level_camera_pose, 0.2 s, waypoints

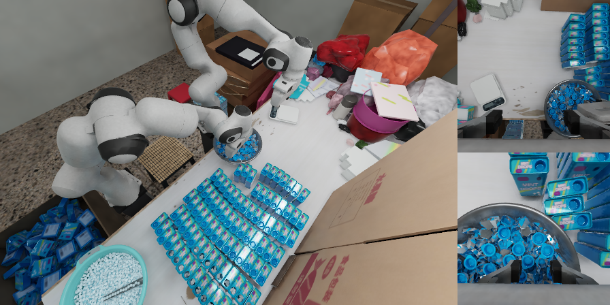R 58 805 530, -1 100 0, -59 0 -80, 38. L 270 616 682, -2 100 -1, -66 -2 -75, 78. Camera 957, 0 85 53, 100 0 0
R514701382499600500441500420038 L567654421498600499434498425078

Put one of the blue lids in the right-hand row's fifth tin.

R516703384499600500441499420037 L567654420
